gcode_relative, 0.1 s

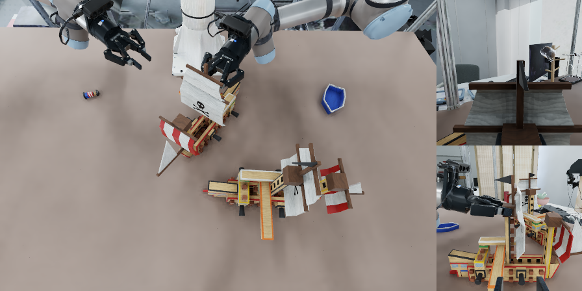R 277 -183 225, 55 76 -34, 81 -58 0, 43. L 403 24 245, 78 -58 -23, -60 -80 0, 41. Camera 803 7 704, -42 7 -91, 6 100 5

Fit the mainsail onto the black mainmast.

T1 G91 G1 X0.0 Y0.0 Z0.0 A0.0 B0.0 C0.0 S43.3
T2 G91 G1 X-0.6 Y0.1 Z0.9 A-0.1 B0.1 C0.0 S6.7
